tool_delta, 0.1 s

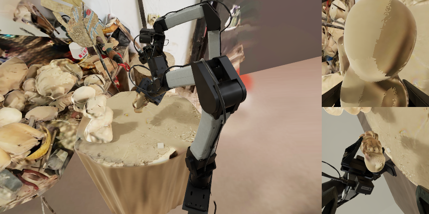R -32 463 915, -16 43 -89, 46 83 33, 92. L -68 529 765, -46 67 58, 79 61 -8, 65. Camera 662, 0 61 79, 100 -1 0

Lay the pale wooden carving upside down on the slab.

R499499495498501500501 L488526502469481498459
